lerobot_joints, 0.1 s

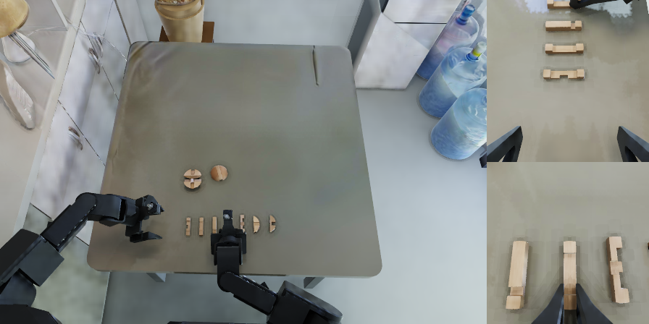R joints -23 8 64 -93 -13 -61 62, 416 -6 15, 65 4 -76, 6 -100 0, 10. L joints 50 -49 -66 78 45 -59 -25, 417 201 68, 3 -64 -77, -100 -5 0, 81. Camera 78 -49 1154, 45 0 -89, 3 -100 1
{"right_j1.pos": -22.8, "right_j2.pos": 7.9, "right_j3.pos": 64.2, "right_j4.pos": -93.3, "right_j5.pos": -12.7, "right_j6.pos": -60.9, "right_j7.pos": 62.3, "right_grip.pos": 10, "left_j1.pos": 49.5, "left_j2.pos": -48.6, "left_j3.pos": -65.8, "left_j4.pos": 77.9, "left_j5.pos": 44.6, "left_j6.pos": -58.5, "left_j7.pos": -25.2, "left_grip.pos": 81}

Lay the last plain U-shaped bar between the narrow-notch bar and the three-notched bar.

{"right_j1.pos": -22.8, "right_j2.pos": 7.9, "right_j3.pos": 64.1, "right_j4.pos": -93.3, "right_j5.pos": -12.8, "right_j6.pos": -60.9, "right_j7.pos": 62.3, "right_grip.pos": 5, "left_j1.pos": 49.5, "left_j2.pos": -48.6, "left_j3.pos": -65.8, "left_j4.pos": 77.9, "left_j5.pos": 44.6, "left_j6.pos": -58.5, "left_j7.pos": -25.2, "left_grip.pos": 82}
